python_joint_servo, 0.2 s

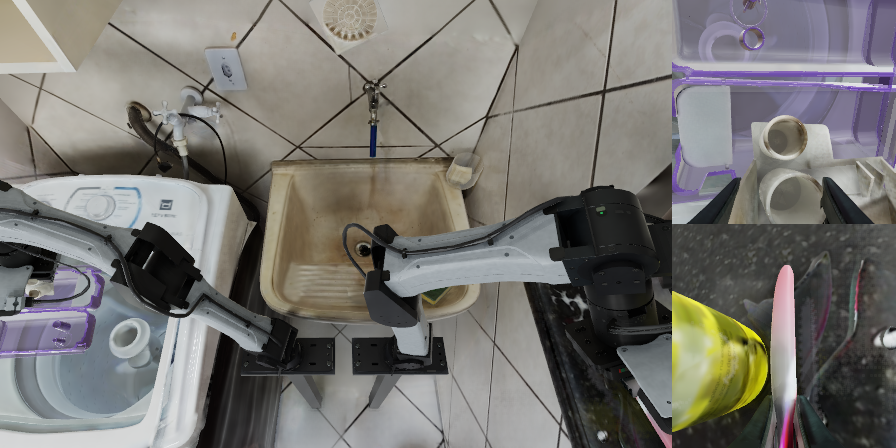R joints -101 75 110 -91 25 65, -115 -352 40, -51 -42 -75, -22 91 -35, 12. L joints 76 121 138 -89 -7 -113, 88 565 -84, -4 35 -94, -17 92 35, 38. Camera -186 -6 511, 54 2 -84, 0 -100 -3
right.servo_j([-1.754, 1.310, 1.919, -1.590, 0.444, 1.135])
right.gripper.move(0.012)
left.servo_j([1.323, 2.110, 2.416, -1.547, -0.128, -1.973])
left.gripper.move(0.038)

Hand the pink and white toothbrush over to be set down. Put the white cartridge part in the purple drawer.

right.servo_j([-1.713, 1.253, 1.891, -1.589, 0.341, 1.161])
right.gripper.move(0.000)
left.servo_j([1.326, 2.117, 2.392, -1.523, -0.128, -1.988])
left.gripper.move(0.000)
